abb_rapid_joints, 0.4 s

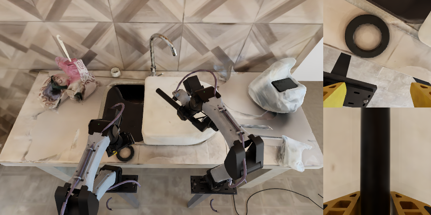R joints 22 83 75 -63 -7 -18, 286 -91 195, 26 24 -94, 66 -75 -1, 26. L joints -7 54 46 -77 7 -35, 135 193 133, 8 -14 -99, 45 -88 16, 69. Camera -184 8 979, 54 1 -84, 1 -100 0
T_ROB_R: MoveAbsJ [22.4,82.8,75.3,-63.2,-6.6,-17.9], vmax, fine, tool0;
T_ROB_R: g_MoveTo 26.3;
T_ROB_L: MoveAbsJ [-7.3,53.6,45.8,-76.7,7.3,-34.6], vmax, fine, tool0;
T_ROB_L: g_MoveTo 68.8;

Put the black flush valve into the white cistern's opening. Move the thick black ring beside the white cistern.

T_ROB_R: MoveAbsJ [27.9,91.9,85.0,-63.7,-14.1,-34.1], vmax, fine, tool0;
T_ROB_R: g_MoveTo 12.0;
T_ROB_L: MoveAbsJ [1.2,61.3,60.2,-85.4,17.3,-45.3], vmax, fine, tool0;
T_ROB_L: g_MoveTo 70.5;
